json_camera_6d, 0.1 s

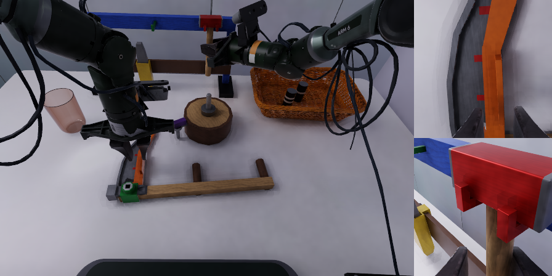R 7 -239 587, -75 -34 56, 64 -56 52, 28. L -146 31 469, -3 68 73, 99 -7 10, 21. Camera 439, 3 -65 -76
{"right": {"position": [0.007, -0.239, 0.587], "rotation": [-0.135, -0.755, -0.641, 0.644, -0.559, 0.522], "gripper": 0.028}, "left": {"position": [-0.146, 0.031, 0.469], "rotation": [-0.118, -0.730, 0.673, 0.993, -0.068, 0.100], "gripper": 0.021}}

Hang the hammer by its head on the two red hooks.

{"right": {"position": [0.013, -0.244, 0.592], "rotation": [-0.120, -0.767, -0.630, 0.662, -0.535, 0.525], "gripper": 0.030}, "left": {"position": [-0.146, 0.031, 0.469], "rotation": [-0.117, -0.730, 0.673, 0.993, -0.066, 0.101], "gripper": 0.022}}
